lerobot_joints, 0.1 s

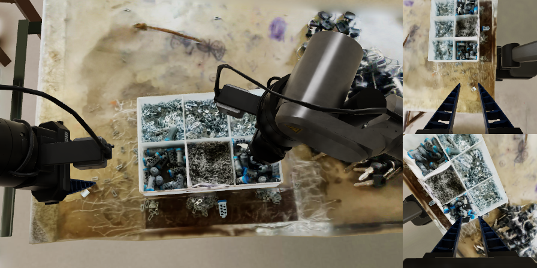R joints -95 -58 66 -95 85 -89 89, 416 -121 103, 9 8 -99, 89 -46 5, 38. L joints -59 75 -27 -104 -72 -89 -45, 371 194 132, 6 -45 -89, -100 -4 -5, 39. Camera 203 11 830, 30 -2 -95, -6 -100 0
{"right_j1.pos": -95.2, "right_j2.pos": -58.2, "right_j3.pos": 66.2, "right_j4.pos": -95.3, "right_j5.pos": 84.6, "right_j6.pos": -89.0, "right_j7.pos": 88.7, "right_grip.pos": 38, "left_j1.pos": -58.7, "left_j2.pos": 75.1, "left_j3.pos": -26.5, "left_j4.pos": -103.8, "left_j5.pos": -72.2, "left_j6.pos": -89.2, "left_j7.pos": -45.2, "left_grip.pos": 39}

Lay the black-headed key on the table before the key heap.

{"right_j1.pos": -98.6, "right_j2.pos": -55.4, "right_j3.pos": 70.0, "right_j4.pos": -91.5, "right_j5.pos": 82.5, "right_j6.pos": -89.5, "right_j7.pos": 86.8, "right_grip.pos": 37, "left_j1.pos": -64.0, "left_j2.pos": 75.5, "left_j3.pos": -32.6, "left_j4.pos": -102.5, "left_j5.pos": -70.9, "left_j6.pos": -89.4, "left_j7.pos": -43.7, "left_grip.pos": 38}
